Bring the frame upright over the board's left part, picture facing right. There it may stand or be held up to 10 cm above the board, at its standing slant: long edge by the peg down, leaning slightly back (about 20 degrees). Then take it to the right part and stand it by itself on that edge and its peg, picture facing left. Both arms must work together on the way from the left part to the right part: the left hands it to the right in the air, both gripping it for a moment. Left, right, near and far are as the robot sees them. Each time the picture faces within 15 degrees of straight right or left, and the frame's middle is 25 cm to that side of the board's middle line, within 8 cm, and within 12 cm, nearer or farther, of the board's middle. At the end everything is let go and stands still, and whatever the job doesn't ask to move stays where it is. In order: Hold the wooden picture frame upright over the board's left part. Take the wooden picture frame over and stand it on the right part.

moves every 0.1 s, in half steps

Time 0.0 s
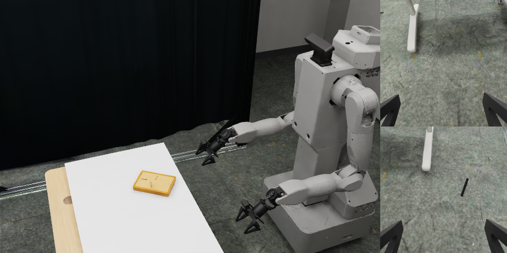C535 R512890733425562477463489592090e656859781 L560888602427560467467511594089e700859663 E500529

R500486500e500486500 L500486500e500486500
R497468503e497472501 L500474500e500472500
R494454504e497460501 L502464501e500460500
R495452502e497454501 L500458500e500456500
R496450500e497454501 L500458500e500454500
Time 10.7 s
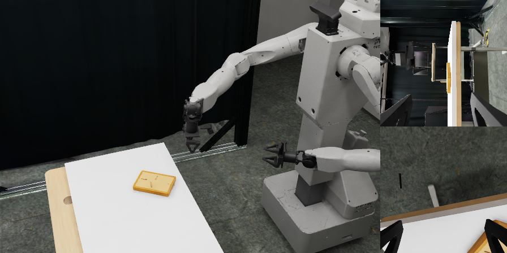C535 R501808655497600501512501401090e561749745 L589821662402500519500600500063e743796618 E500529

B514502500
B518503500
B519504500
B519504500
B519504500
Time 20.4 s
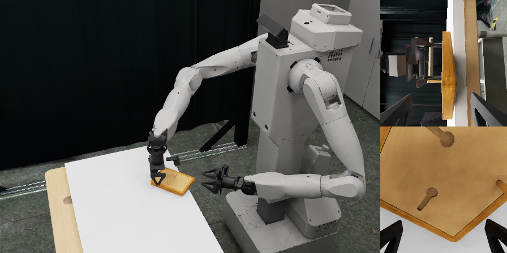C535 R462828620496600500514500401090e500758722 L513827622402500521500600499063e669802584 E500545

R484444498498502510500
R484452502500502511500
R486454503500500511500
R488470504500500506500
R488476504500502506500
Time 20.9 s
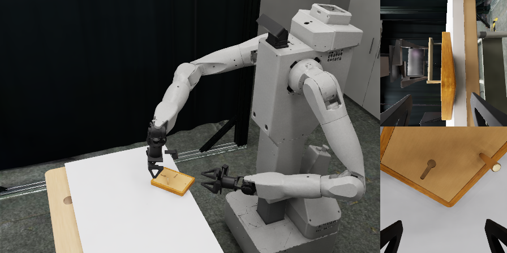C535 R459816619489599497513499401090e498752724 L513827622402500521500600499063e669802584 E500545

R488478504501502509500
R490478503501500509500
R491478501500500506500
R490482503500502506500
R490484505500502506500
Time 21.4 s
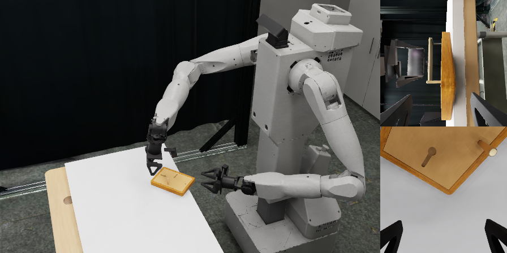C535 R457812619483599497513499401090e497750724 L513827622402500521500600499063e669802584 E500545

R490484503500500506500e494478504
R491486501e492478503
R493486502
R497492503
R499496502
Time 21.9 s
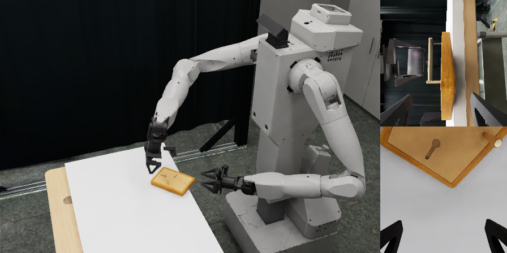C535 R455810620480598498514501401090e496748725 L513827622402500521500600499063e668802584 E500545

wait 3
L496498499500502500500
L494500498
L479502492500508500500
L466504489500514500500
L450502485499512502500
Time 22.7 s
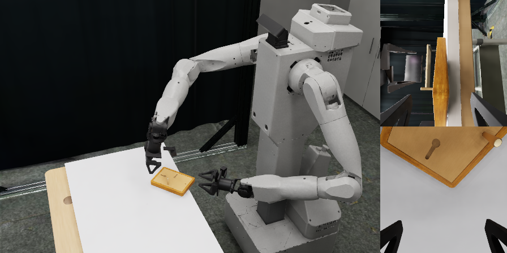C535 R455810620480598498513500401090e496748725 L510830623404502528502600500063e665803583 E500545

L445496487499508504500
L450494496499506502500
L459494508
L469494508499502502490
L479496505499500502490
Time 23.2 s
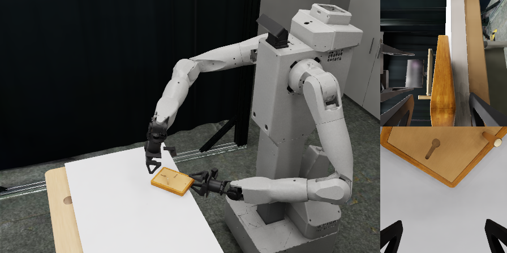C535 R455810620480598498513500401090e496748725 L498829622405500532500600500056e654806583 E500545

L490496503500500500460
L496496500500500500460
L499498502500500500461
L499496502500500500480
L501496503500500500480
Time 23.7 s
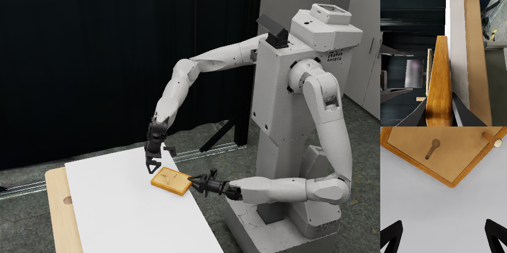C535 R455810620480598498513500401090e496748725 L497829622405500532500600500021e654806583 E500545

L501496503499500502480
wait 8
R499496504498502499473 L501496498
R498494506497504497473 L501494498
R491484518487510484486 L500478496503500499490
R485476528478516472500 L498462493507498498490
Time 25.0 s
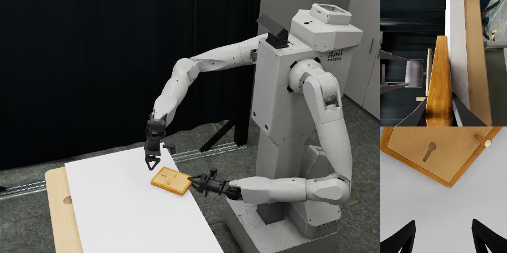C535 R456807620487599492509493401062e496748728 L497829622405501532501600501021e654806583 E500545

R479470539474520467500 L498438484520494499490
R478476547477522465500 L496416473532490501490
R488480538476520463500 L493410463542488501490
R494480528474520462500 L492414459549486500490
R496480522471520463500 L490422453553484501490
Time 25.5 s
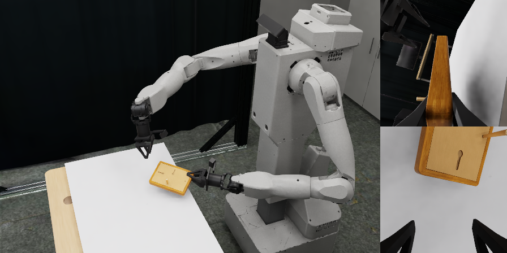C535 R453798627515593468484470406063e496751739 L496813613402495521503594534021e657807586 E500545

R499480519473522464500 L492432454556484500490
R502482518474522462500 L490440449556484500490
R505482515474522462500 L489442444554484499490
R507482509474522462500 L489444438554484499490
R510484508474520462500 L488446436553484501490
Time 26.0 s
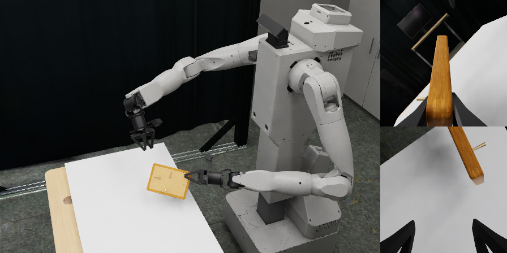C535 R454791629535573442456458421063e499757748 L494802597400493503498567574021e657811595 E500545

R512484502474520462500 L488452431553484501490
R515484501474520462500 L487456428556484500490
R515486499475520465500 L487458422555484502490
R516488498477520465500 L485460417553484501490
R519488495480516469500e528546515 L483464410553484501490
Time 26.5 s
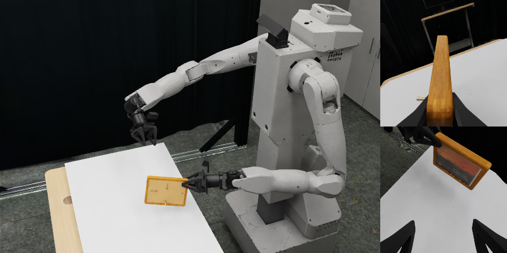C535 R456785628541547422432459439063e504764753 L491797580401498487487529595021e652815604 E500545

R520490493481514471500e530544511 L483470404553484501490
R519492490483512476500 L482478401551486502490
R518496492486510480500 L480484400549486502490
R516496493489508483500 L482490403542488501490
R511496494491506486500 L482490407538488502490
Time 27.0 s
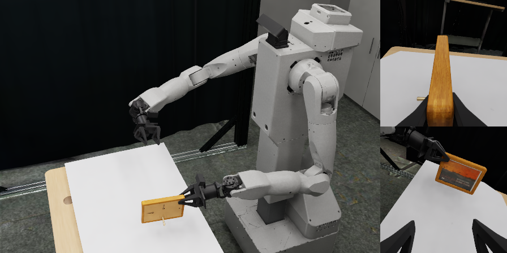C535 R460782626540526412418467453063e509773756 L488797552404511474472483594021e636818610 E500545

R508496497495504492500 L483492421531492503490
R506496496496504494500 L485494432525494503490
R505496498 L487494450518496505490
R503496499 L490492460514496503490
L493488474509498504490
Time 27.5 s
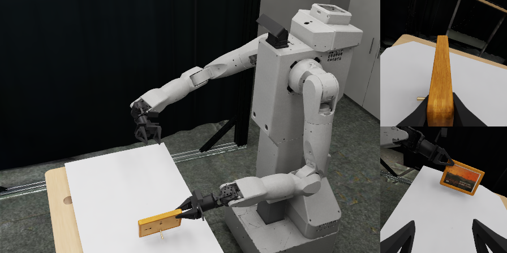C535 R460781625539522410416469456063e510774756 L486800537406517470466467588021e627818610 E500545

L494484483507500505490
L495482490502502505490
L496484494
L497482497
L498480499
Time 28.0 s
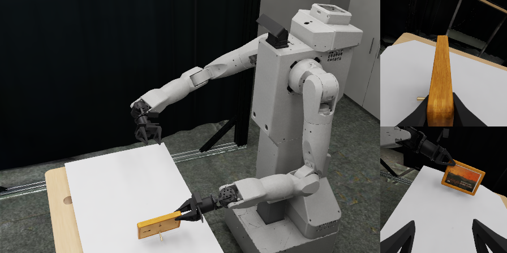C535 R461781625539522410416469456063e511774756 L485801536406518470466465587021e625818609 E500545

L498480499
L498480499
L499482497
L501486498
L501488498
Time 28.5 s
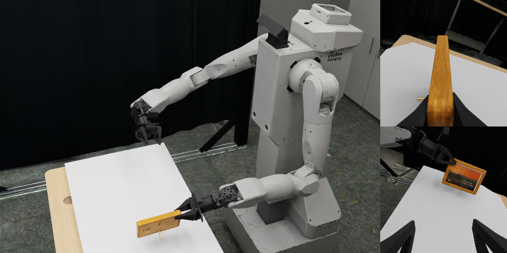C535 R461781625539522410416469456063e511774756 L485799536406516471467464587021e625818609 E500545

L500494500
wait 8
L499496502
L501494509497506501490
L502492516495512502490
L503490527490522505490
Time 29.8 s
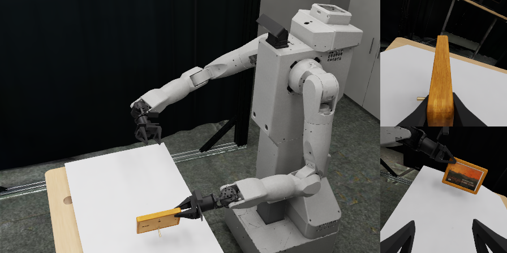C535 R461781625539522410416469456063e511774756 L485797537404514475471465589021e626817608 E500545

L504492534485528505490
L505490543481536505490
L506492545479540505490
L504492545476542506490
L503492542474542507490
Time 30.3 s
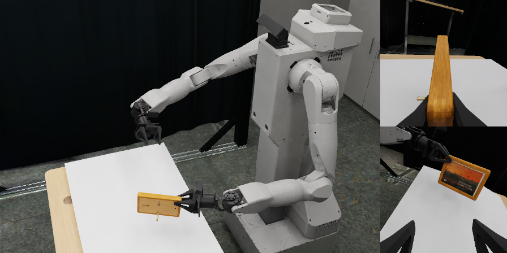C535 R461781625539522410416469456063e511774756 L485793550400504507506479598021e635813595 E500545

L499490542474542507490
L497486542476542506490
L492482542477542508490
L491480541477542508490
L486484542476542508490
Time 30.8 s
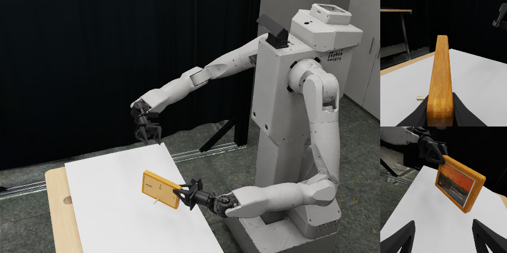C535 R461781625539522410416469456063e511774756 L485791566413502550550503587021e632805579 E500545

L484480541476542508490
L481476538479538509490
L482476536481536510490
L482480536482534508490
L481482533483530506490
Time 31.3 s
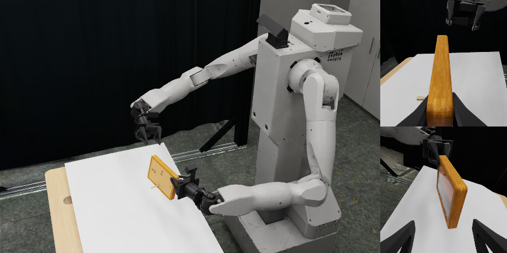C535 R461781625539522410416469456063e511774756 L483787579437509577577522560021e620799571 E500545

L481484527487524506490
L482482523489520506490
L485488518492514503490
L487490517495512502490
L489494511499506502490
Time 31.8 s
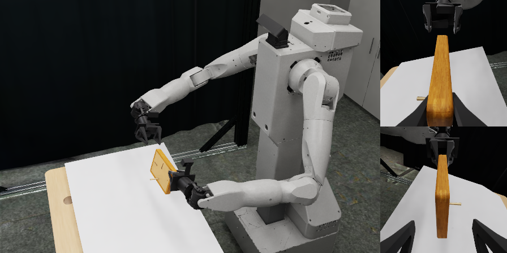C535 R461781625539522410416469456063e511774756 L481785585451514586585530544021e611795568 E500545

L489496506500504500490
L490498503
L493498502
L494498500
L494498500
L494498500
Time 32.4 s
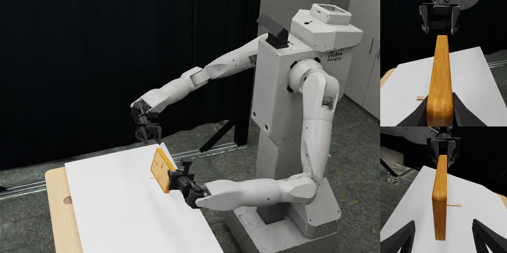C535 R461781625539522410416469456063e511774756 L480785586452514587586531542021e610794568 E500545

L494500500
L496500499
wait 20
R501498498
R502498494
R510500478
R521504463500502500500
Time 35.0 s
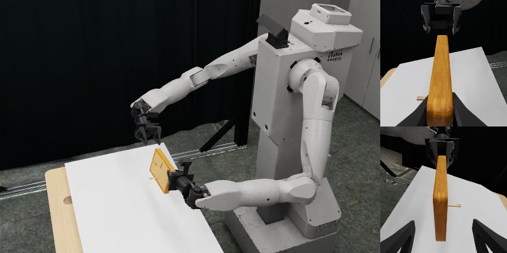C535 R460781624537522410415469458063e511775756 L480785586452514586585530543021e609794569 E500545

R528504449
R535508443
R531510448501498498500 L500496500
R525506456
R517504468501500498490
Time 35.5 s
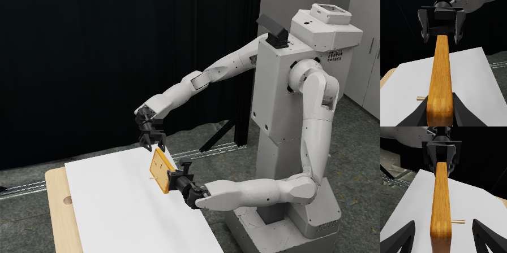C535 R466782613537521410415470458061e511777750 L480785586452514586585530543021e609794569 E500545

R511502476500500500490
R508502486500500500460
R505500491500500500460
R504500495500500500461
R501500496500500500479
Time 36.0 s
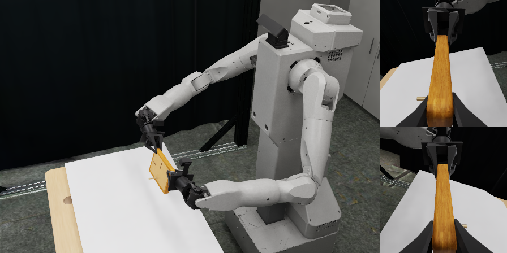C535 R467783611537521409414470458022e511777748 L479785586451514586585530544021e609794569 E500545

R501500498502500501479
R501500496500500500479
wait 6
L499496502
L499496502499500502540
L499496504499500502540
L499498502500500500538
R499486502 L499506497498498499517
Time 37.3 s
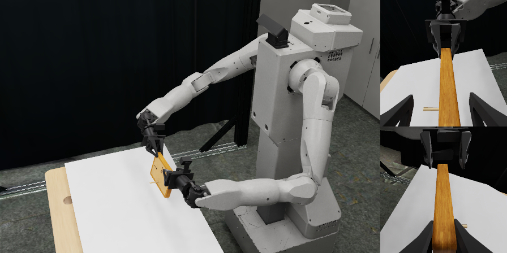C535 R468788611537524410414472457022e512778748 L480784586452513587585531543061e609794569 E500545

R497478501 L500506496
R496478500 L500504496
R499486502
R501496503
L501498496
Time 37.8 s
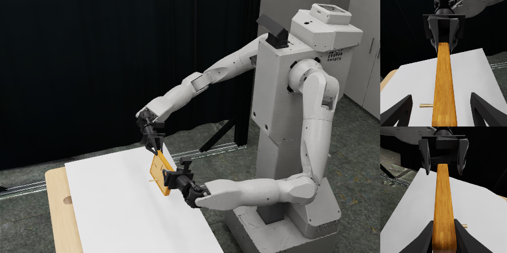C535 R468785610537522410414470458022e512778748 L479784586451513586585531543062e610794568 E500545

R499500504 L505496491
R493500519500508496490 L518490470
R488502532498514493490 L532488450
R475504553496526488490 L542484435
R469514570498536484490 L545484432
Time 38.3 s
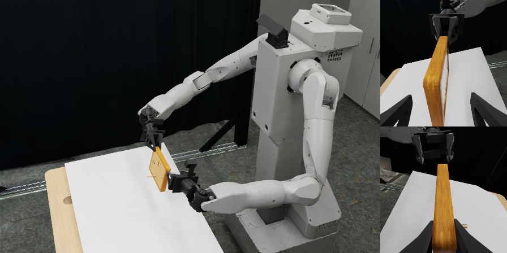C535 R466783614529518406410473466022e513779753 L484781579451513586584532543062e612793566 E500545

R467520580495544481490 L543484437
R468524584493546478490 L541486443
R469524580494550476490 L538486452e532472467
R473528575495550474490 L534488457e533470465
R476522568492550476490e572538551 L530490462
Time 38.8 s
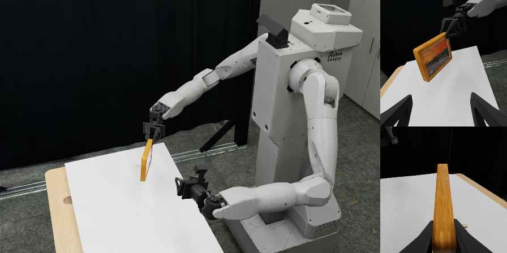C535 R455786633488510401401491511022e527786774 L493777566451513586584532543062e620788559 E500545

R476520563492550476490e572542536 L522490470
R478522556491552473490 L517494483
R482526551491552473490 L511496489
R485528544490548475490 L508500495e513480483
R484522535490546477490 L506498496e512478481
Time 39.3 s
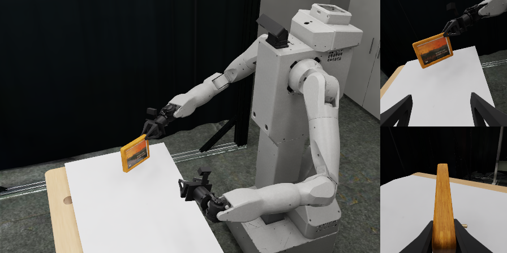C535 R444791650442510419420515559022e543796779 L497776562451513586585531543062e623786556 E500545

R483516528491546479490 L505498493
R483514521491544479490e550550448 L502494494
R487516512490538481490e545548440
R492516505489536483490 L498496499
R498520499492528486490 Le505484487
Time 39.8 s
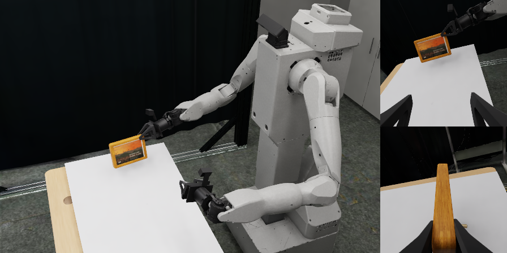C535 R439796657418517446452531582022e553806768 L497777561451513586585531543062e624784554 E500545

R496514499494524489490 Le506482485
R497510497495520492490
R496508499496518494490 L501494496
R500504494499510497490
R502504494500506500490
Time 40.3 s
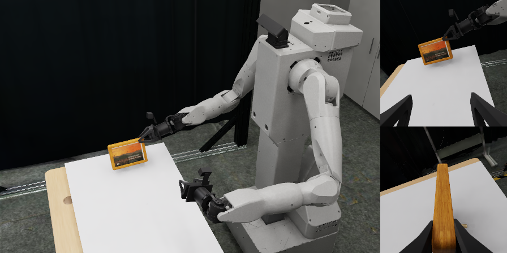C535 R438800657412523458468537587022e556811759 L497776561451513586585531543062e625782553 E500545

hold
R501498498 Le504484489
R501496496 Le504484489
R501494496 L501494496
R501492496 L499492497
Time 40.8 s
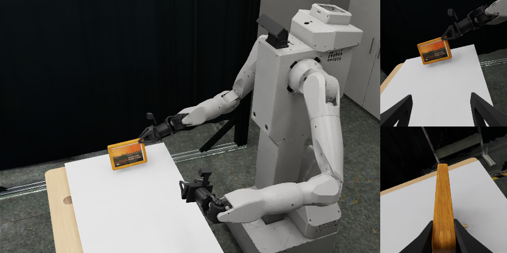C535 R438801657412523459469537588022e557811759 L497777561451513586585531543062e625781552 E500545

R501492496
R501494496
R501494496
R501494498
R501496498
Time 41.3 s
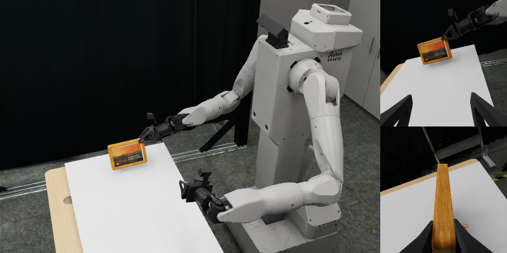C535 R438800657411522459469537588022e557811759 L497777561451513586585531543062e625781552 E500545

R501496498
R501496498
R500496500
R500496500
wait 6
R500504500
R500508500
R500512500
R499518502
R499518502
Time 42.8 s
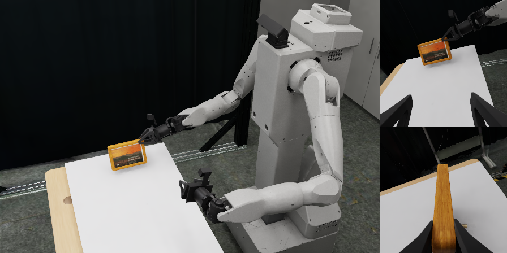C535 R438802656411521459468537587022e557811759 L497777561451513586585531543062e625781552 E500545

R502516501
R502516501
R502518501
R500516500
R500516500
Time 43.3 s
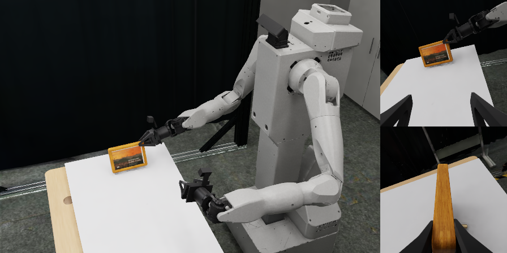C535 R438805656411521459468536588022e558811759 L497777561451513586585531543062e625781552 E500545

R500516500
R502516501
R502520501
R502524501
R502524501
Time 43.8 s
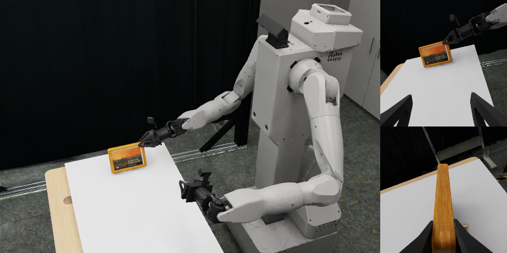C535 R437806656411519459468537587022e558812759 L497777561451513586585531543062e625781552 E500545

R501524503
R501528503
R501528503
R503530503
R500500500500500500490
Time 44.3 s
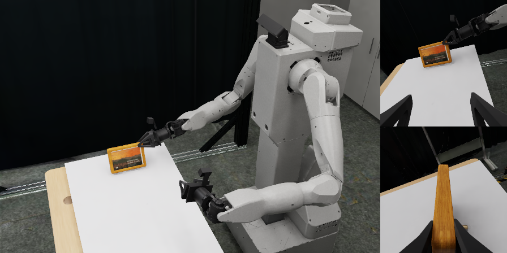C535 R437806656411518458467538587022e559812758 L497777561451513586585531543062e625781552 E500545

hold
R500504500
R501510503
R501512503501500498540
R501512503501500498540
R502512501503500497536
R501510503503500497516
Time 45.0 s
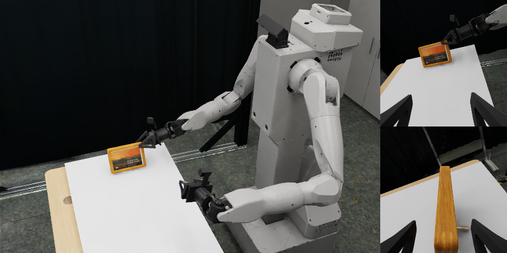C535 R437806656411517458466538586061e559812758 L497777561451513586585531543062e625781552 E500545

R502506501
hold
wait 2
R505500504
R510498506
R536488518
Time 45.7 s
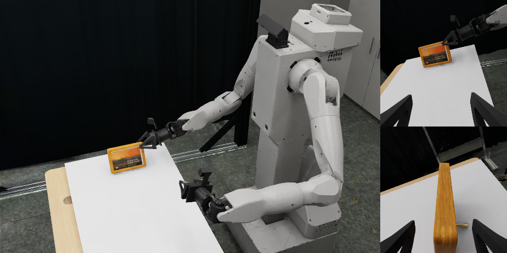C535 R438807656411518458467538586062e559812759 L497777561451513586585531543062e625781552 E500545

R559476529
R569468533
R564468535
R549466528e538500530
R541464522e531500519
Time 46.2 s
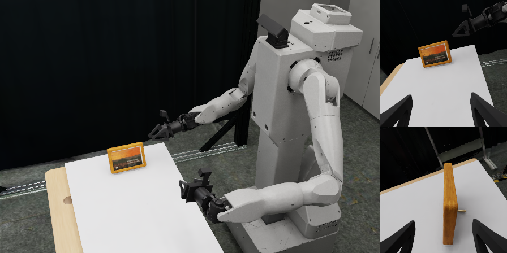C535 R453799663411518458466537586062e568812768 L497777561451513586585531543062e625781552 E500545

R527474515
R521482508
R509488505
R505492504
R501494503
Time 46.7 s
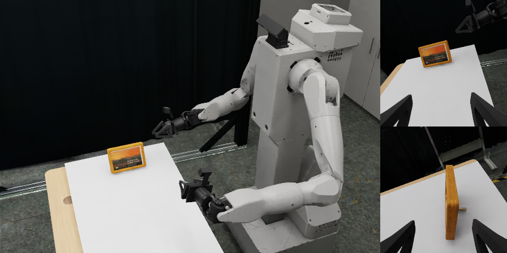C535 R457796664411518457466538586062e571812770 L497777561451513586585531543062e625781552 E500545

R499496504
R499496504
R499496502
hold
hold
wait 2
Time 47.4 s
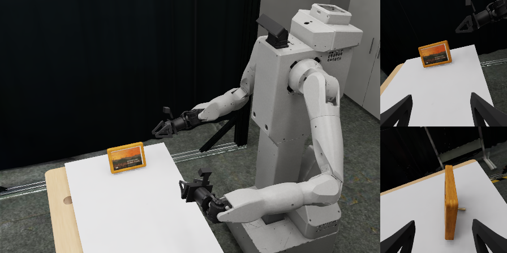C535 R456796664411518458466538586062e571812770 L497777561451513586585531543062e625781552 E500545

hold
hold
hold
hold
hold
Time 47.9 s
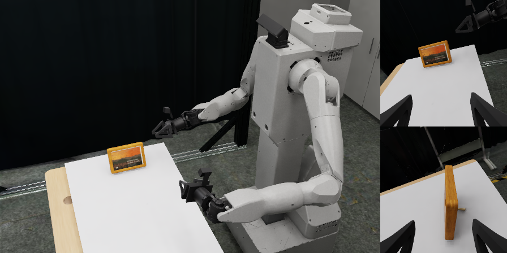C535 R456796664411518458466538586062e571812770 L497777561451513586585531543062e625781552 E500545

hold
hold
hold
hold
hold
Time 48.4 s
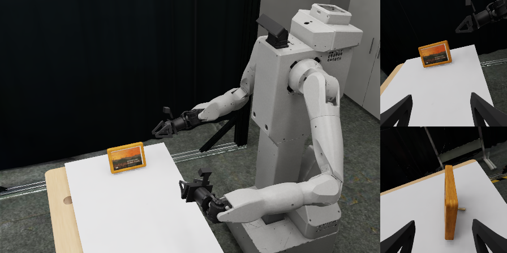C535 R456796664411518458466538586062e571812770 L497777561451513586585531543062e625781552 E500545

done
